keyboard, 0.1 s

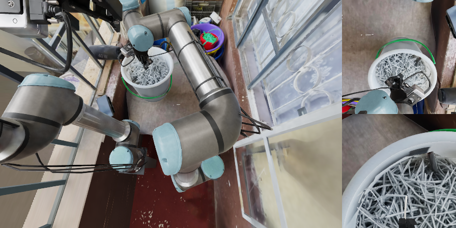R -156 569 517, 0 100 0, -71 -1 71, 3. L -168 192 292, 1 88 47, -100 -2 6, 88. Camera 907, -3 93 38, 100 3 0

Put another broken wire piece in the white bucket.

R> a1 x3
